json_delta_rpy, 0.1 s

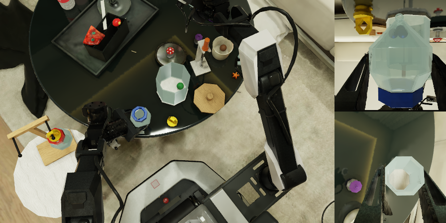R 612 -464 209, 74 -20 -64, 26 -79 55, 31. L 423 -88 96, 1 -82 -57, 100 2 0, 66. Camera 167 -18 992, 23 -17 -96, -59 -81 0

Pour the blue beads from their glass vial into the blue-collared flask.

{"right": {"position": {"x": -2.3, "y": -12.7, "z": -6.2}, "rotation": {"roll": 2.3, "pitch": -0.9, "yaw": -3.1}, "grip": 0.17}, "left": {"grip": 0.51}}
